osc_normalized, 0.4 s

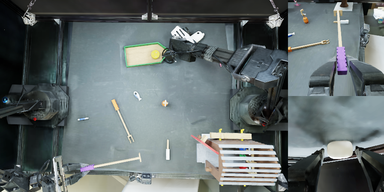R 331 -212 18, 39 -51 -77, 79 61 0, 55. L -248 240 129, 20 -93 -30, -98 -21 -1, 16. Camera -6 -1 870, 7 2 -100, 2 -100 -2

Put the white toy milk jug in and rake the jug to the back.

[0.005, 0.003, -0.003, 0.001, -0.005, -0.001, -0.11, 0.000, 0.000, 0.000, 0.000, 0.000, 0.000, 1.00]
